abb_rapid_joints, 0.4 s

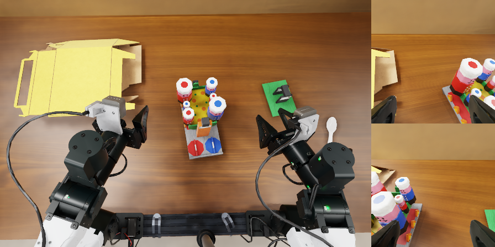R joints -3 29 17 -4 -23 3, 264 -192 210, 90 35 -26, 31 -93 -18, 65. L joints -17 40 27 -5 1 -10, 282 151 234, 89 -32 -31, -28 -94 17, 64. Camera 61 29 791, 31 -1 -95, -2 -100 0
T_ROB_R: MoveAbsJ [-2.9,28.7,17.3,-4.3,-22.6,3.3], vmax, fine, tool0;
T_ROB_R: g_MoveTo 65.0;
T_ROB_L: MoveAbsJ [-16.8,40.0,27.0,-5.4,1.3,-10.0], vmax, fine, tool0;
T_ROB_L: g_MoveTo 64.5;

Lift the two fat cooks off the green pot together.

T_ROB_R: MoveAbsJ [1.3,39.9,28.6,-10.8,-28.7,-8.5], vmax, fine, tool0;
T_ROB_R: g_MoveTo 64.1;
T_ROB_L: MoveAbsJ [-22.1,55.6,40.4,-10.0,3.4,-2.9], vmax, fine, tool0;
T_ROB_L: g_MoveTo 63.9;
